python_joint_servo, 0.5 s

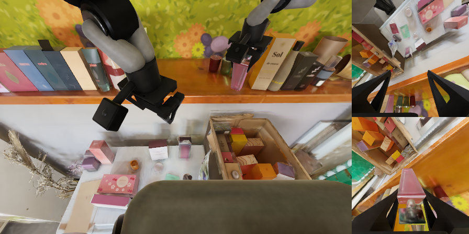R joints -98 53 -74 -95 0 -16 -85, 497 -163 466, 14 -11 -98, 64 77 0, 49. L joints -99 72 -71 -129 -26 -72 -52, 296 107 445, 13 -9 -99, 57 82 0, 84. Torso joints 705. Base. Camera 63 60 671, 69 0 -72, 0 -100 0
right.servo_j([-1.717, 0.924, -1.293, -1.654, 0.001, -0.287, -1.478])
right.gripper.move(0.049)
left.servo_j([-1.727, 1.257, -1.239, -2.248, -0.459, -1.263, -0.901])
left.gripper.move(0.084)
torso.move(0.705)
base.move(0.000, 0.000, 0.000)

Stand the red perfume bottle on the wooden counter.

right.servo_j([-1.615, 0.824, -1.231, -1.451, -0.074, -0.314, -1.480])
right.gripper.move(0.043)
left.servo_j([-1.536, 1.319, -1.119, -2.484, -0.797, -1.182, -0.670])
left.gripper.move(0.065)
